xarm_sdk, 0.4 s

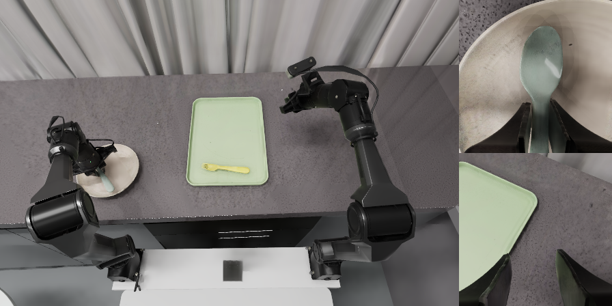R 376 -204 221, 65 29 -71, 48 -87 8, 36. L 246 394 36, 9 6 -99, 62 -78 0, 14. Camera -176 -26 798, 54 1 -84, 0 -100 -1
right.set_servo_cartesian([376.3, -204.0, 221.4, 173.5, -44.7, 33.5])
right.set_gripper_position(306)
left.set_servo_cartesian([245.5, 394.4, 35.6, 179.8, -6.2, 38.3])
left.set_gripper_position(117)

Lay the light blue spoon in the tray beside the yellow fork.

right.set_servo_cartesian([376.2, -203.8, 221.4, 173.4, -44.7, 33.6])
right.set_gripper_position(311)
left.set_servo_cartesian([242.8, 392.4, 61.5, 178.4, -9.9, 38.4])
left.set_gripper_position(73)
